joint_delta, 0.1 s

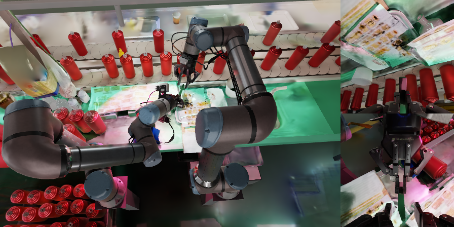R joints 91 -80 79 -67 -76 33, 458 -107 316, -36 22 -91, 55 83 -1, 40. L joints 19 -97 134 -176 -61 -23, 412 -79 269, 68 -46 -57, 56 83 0, 11. Camera -171 -8 1072, 52 -2 -86, -6 -100 -1

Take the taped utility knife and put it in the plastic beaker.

R502490539469504500501 L500500500500500500489
